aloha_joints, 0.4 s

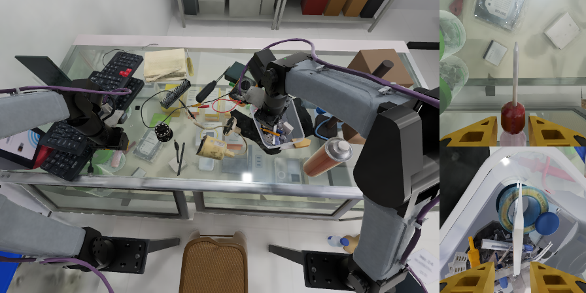R joints 28 127 102 -58 12 -30, 419 -128 61, 21 -13 -97, 81 -52 25, 23. L joints 9 103 60 -45 0 9, 304 360 27, 4 1 -100, 1 -100 -1, 20. Camera 67 4 585, 42 4 -91, 6 -100 -2
[0.163, 1.796, 1.045, -0.779, 0.004, 0.156, 0.21, 0.492, 2.215, 1.782, -1.014, 0.215, -0.524, 0.24]

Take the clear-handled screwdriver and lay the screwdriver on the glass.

[0.166, 1.830, 1.044, -0.766, 0.008, 0.159, 0.16, 0.479, 2.248, 1.777, -0.968, 0.209, -0.529, 0.24]
